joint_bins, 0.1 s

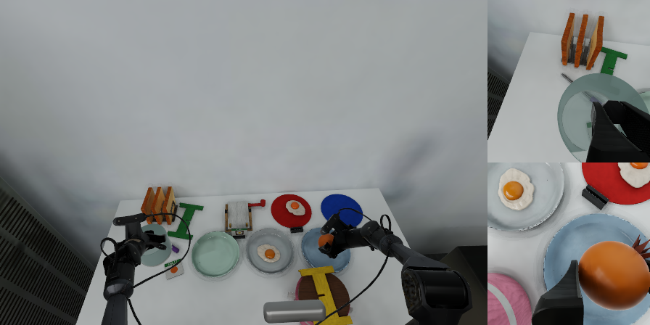R joints -6 94 -47 43 35 -84, 342 -245 80, 36 35 -87, 70 -72 0, 67. L joints 17 70 -46 -17 26 20, 335 369 207, 69 10 -72, 13 -99 -1, 22. Camera -101 59 959, 70 -2 -71, -5 -100 -2

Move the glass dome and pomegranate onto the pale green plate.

135 127 127 124 127 136 161 128 128 128 128 128 128 0
